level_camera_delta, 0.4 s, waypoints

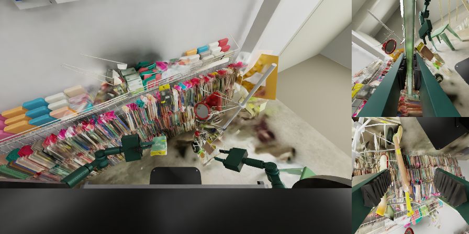R 304 862 205, -62 70 37, -66 -21 -72, 69. L -140 706 230, 98 6 19, 9 73 -68, 11. Base. Camera 1590, 0 86 51, 100 0 0

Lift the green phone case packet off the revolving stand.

R500500500500500500499 L488495505507500499489 B500500500
